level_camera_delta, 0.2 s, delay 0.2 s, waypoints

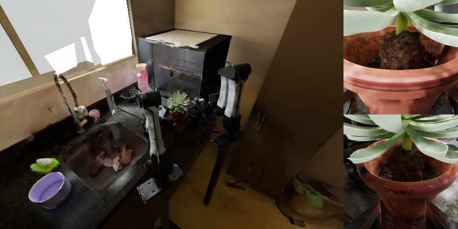R 111 596 767, -98 21 4, 5 3 100, 49. L 13 612 758, 82 6 56, 57 -3 -82, 96. Camera 661, 0 62 79, 100 0 0

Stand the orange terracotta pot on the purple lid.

R500500502500501499499 L501500501500501500501
